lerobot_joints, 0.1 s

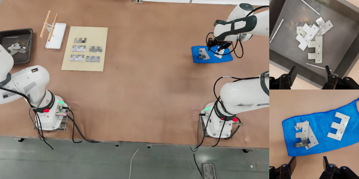R joints 0 -7 1 -154 0 148 6, 412 -524 125, 0 0 -100, -11 -99 0, 63. L joints 32 18 16 -123 -9 141 105, 378 957 113, 1 0 -100, -76 -65 0, 64. Camera -285 1 1067, 37 0 -93, 4 -100 2
{"right_j1.pos": -0.3, "right_j2.pos": -7.0, "right_j3.pos": 0.6, "right_j4.pos": -153.7, "right_j5.pos": 0.3, "right_j6.pos": 147.8, "right_j7.pos": 6.3, "right_grip.pos": 70, "left_j1.pos": 31.8, "left_j2.pos": 17.8, "left_j3.pos": 16.5, "left_j4.pos": -122.6, "left_j5.pos": -9.4, "left_j6.pos": 140.6, "left_j7.pos": 105.2, "left_grip.pos": 72}

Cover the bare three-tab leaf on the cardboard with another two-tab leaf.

{"right_j1.pos": -2.5, "right_j2.pos": -1.2, "right_j3.pos": -2.0, "right_j4.pos": -149.2, "right_j5.pos": 0.2, "right_j6.pos": 148.8, "right_j7.pos": 6.7, "right_grip.pos": 71, "left_j1.pos": 33.3, "left_j2.pos": 20.4, "left_j3.pos": 15.3, "left_j4.pos": -123.5, "left_j5.pos": -12.2, "left_j6.pos": 143.5, "left_j7.pos": 108.0, "left_grip.pos": 71}
